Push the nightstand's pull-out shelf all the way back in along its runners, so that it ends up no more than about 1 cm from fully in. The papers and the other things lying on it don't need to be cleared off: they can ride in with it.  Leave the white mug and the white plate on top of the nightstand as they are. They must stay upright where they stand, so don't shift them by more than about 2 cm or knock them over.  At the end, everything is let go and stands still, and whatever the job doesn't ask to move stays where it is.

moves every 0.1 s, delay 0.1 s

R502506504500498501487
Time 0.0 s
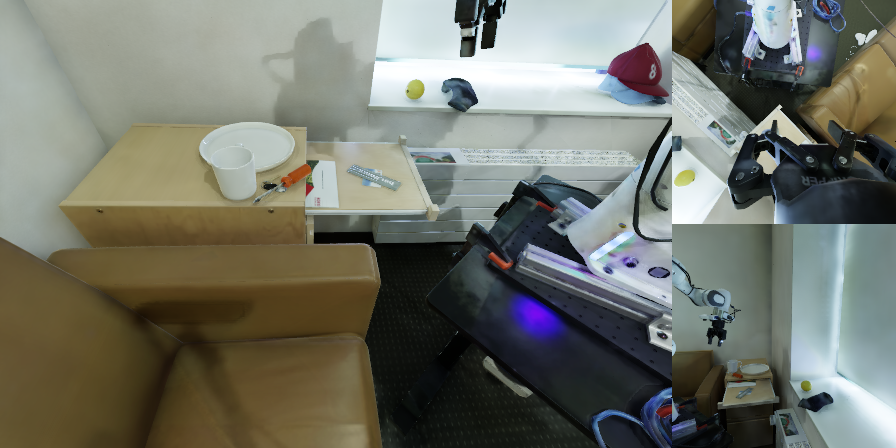C546 R562537380518596477435494424087e644436330

R504512508501497501487
R508526518501494503478
R512537527502491504487
R517552539503487505476
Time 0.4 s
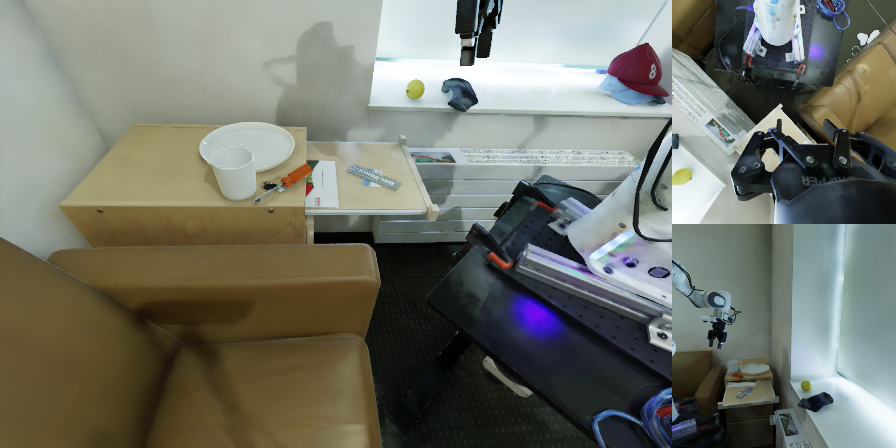C546 R563542383517596479438493421066e643435332

R521563547504485506485
R523569551504483507476
R523571553504482507482
R522571554504481507478
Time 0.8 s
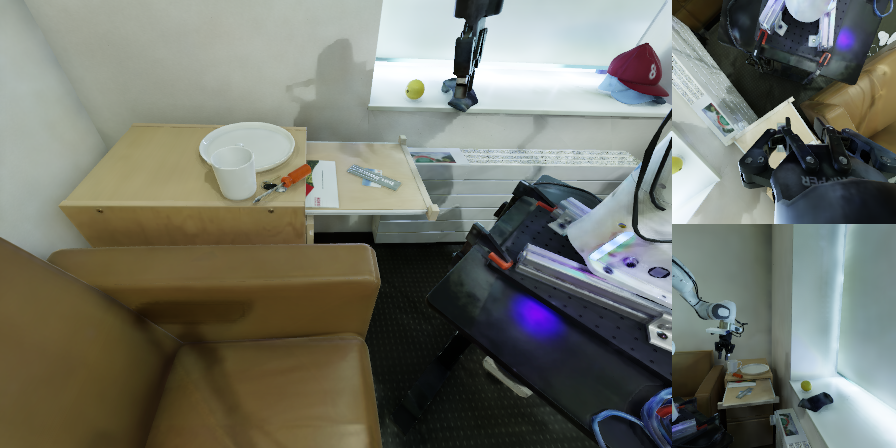C546 R569561397512598485452493413038e638435339

R521571554504481506487
R519571555504481506475
R518572556504481506484
R517573557504481506475
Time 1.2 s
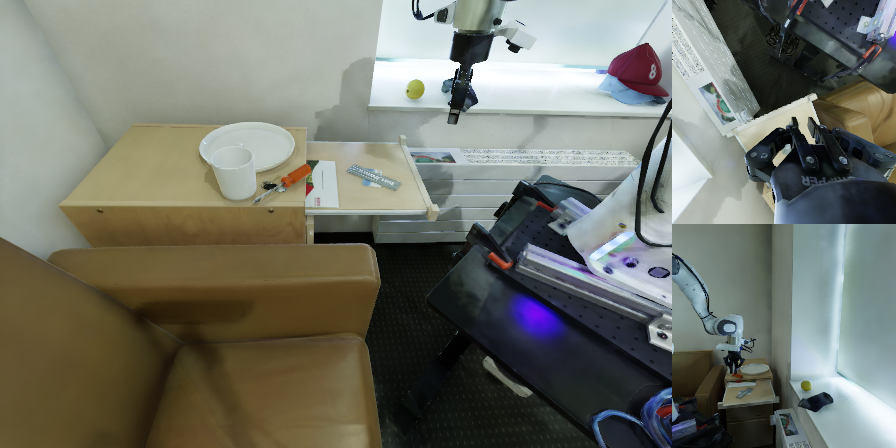C546 R576584414506599492471494404014e625438354

R516574557504481506482
R512575557503481506491
R509577558503481507500
R504574552503483506500
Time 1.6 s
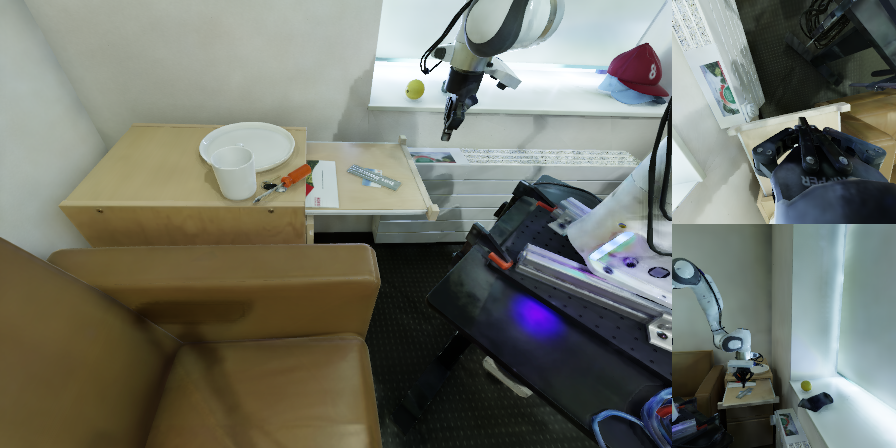C546 R581605429501600497490497401000e615447373

R500570546503484506500
R496561536502487506500
R492552529502489506500
R491540522502493504500
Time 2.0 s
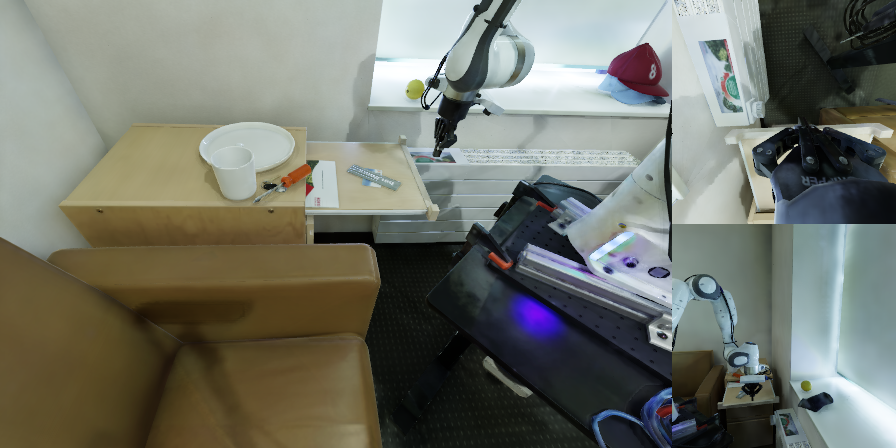C546 R583621437498600498502498400000e610458388

R490532517502496503500
R490522512501498502500
R490516509
R493509508
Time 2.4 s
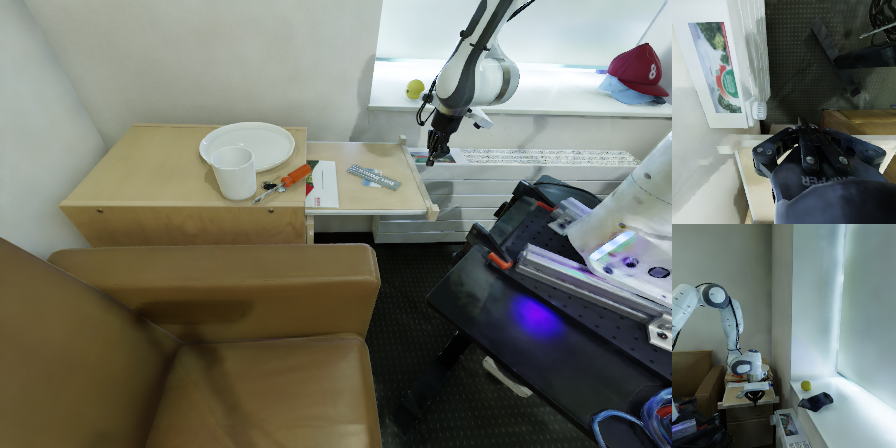C546 R581630439496600498505498400000e608466395

R495506508
R497503507
R497501506
R498501506
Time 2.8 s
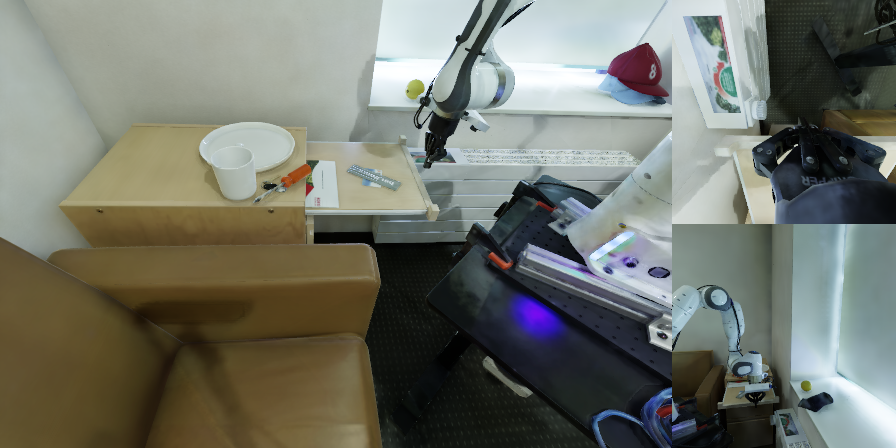C546 R580631440496600498505498400000e608467396

R498500506
R498500506
R498500504
R499501503
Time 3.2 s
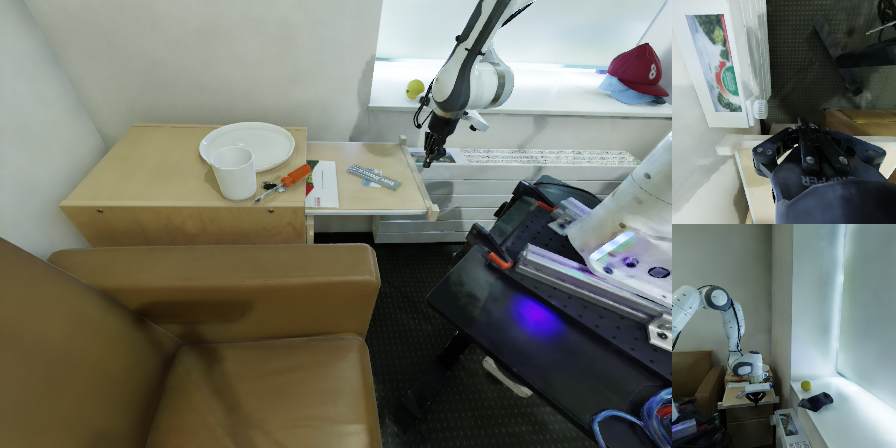C546 R580631441495600499506499400000e608468397

hold
hold
hold
hold
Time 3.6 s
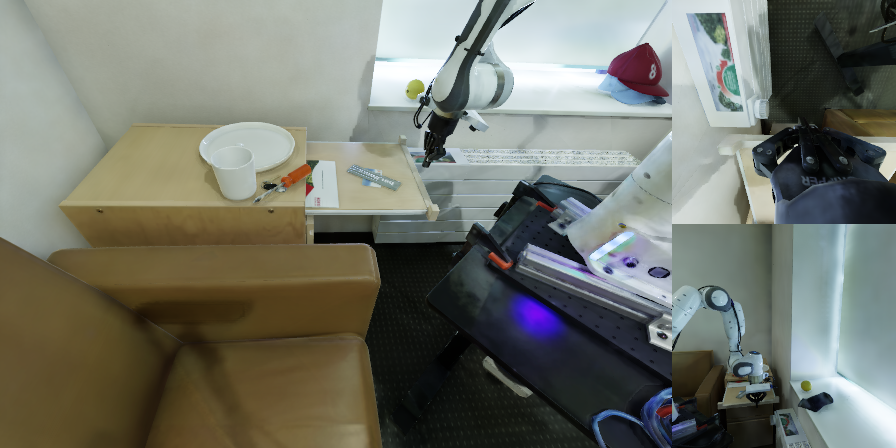C546 R580631441495600499506499400000e608468397

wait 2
R496501499
R492502499
R486505499
R482508499500500501500
R476509498
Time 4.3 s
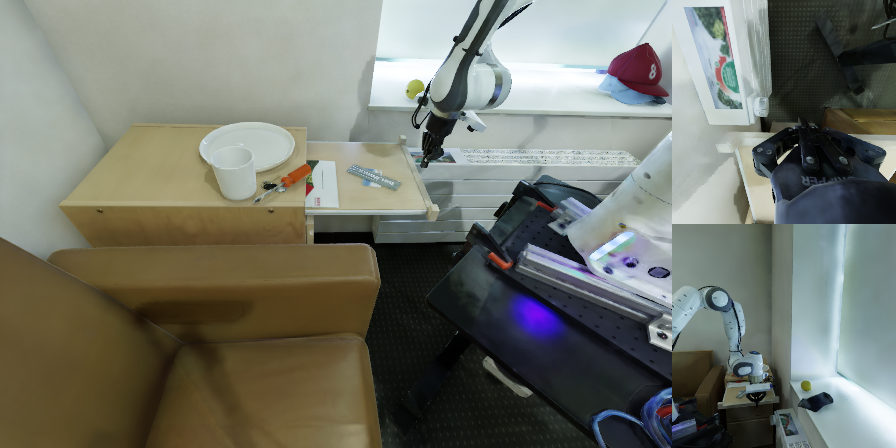C546 R576632441494600499507499400000e607469397

R473509498
R465507498
R458504497500502501500
R443502496
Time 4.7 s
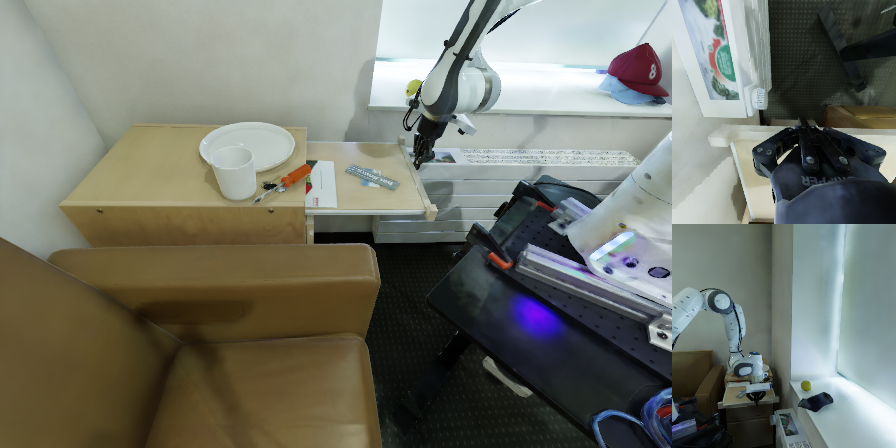C546 R570634441493600499507500400000e604471397

R430501495500502502500
R421501494
R416501494499501502500
R416501494499501502500
